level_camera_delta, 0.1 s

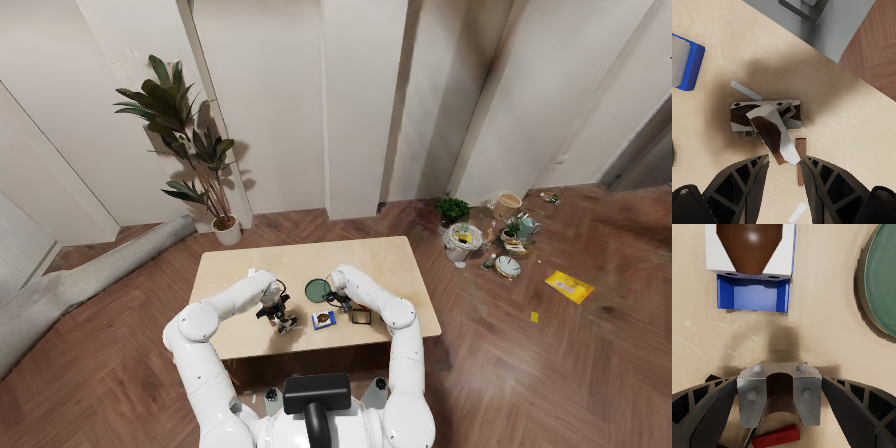R 38 1200 606, 1 100 1, -34 0 94, 60. L -257 1132 525, 0 100 0, -80 0 -61, 24. Camera 1257, 0 73 68, 100 0 0

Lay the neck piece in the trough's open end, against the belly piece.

R477494481500503501459 L500500500500500500499
